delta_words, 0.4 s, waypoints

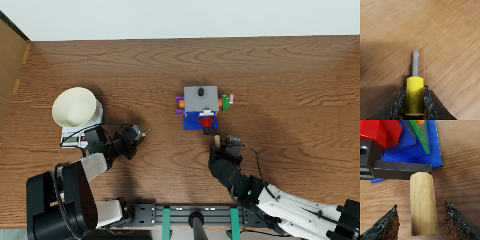R 104 735 164, -20 55 81, 94 33 1, 40. L -192 780 212, 53 66 54, 72 -1 -69, 13. Camera 799, -4 94 34, 100 4 0

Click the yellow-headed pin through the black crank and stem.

R left 2 up 2 away 3 tipaway 0 close 23 L right 1 up 28 near 1 tipnear 1 ccw 1 close 13
